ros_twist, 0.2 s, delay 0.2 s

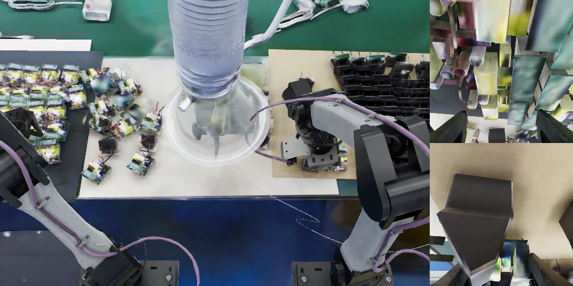R 278 -225 32, 0 -44 -90, 100 0 0, 43. L 295 467 51, 4 -31 -95, 99 15 -1, 55. Camera -86 44 909, 41 0 -91, 1 -100 0

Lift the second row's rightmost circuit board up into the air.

right_twist: {linear: {x: -0.001, y: 0.000, z: -0.002}, angular: {x: 0.00, y: 0.00, z: 0.00}}
right_gripper: {position: 0.032}
left_twist: {linear: {x: -0.001, y: -0.004, z: -0.020}, angular: {x: 0.01, y: -0.01, z: -0.01}}
left_gripper: {position: 0.054}
